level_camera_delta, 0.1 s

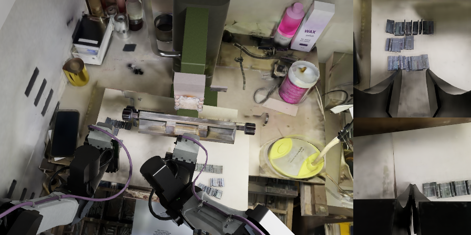R 32 872 278, 19 54 82, 97 2 -23, 0. L -177 881 321, 19 46 86, 98 -1 -21, 37. Camera 901, 2 90 43, 100 -2 0

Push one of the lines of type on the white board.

R513513491497499498500 L493505506498501502501
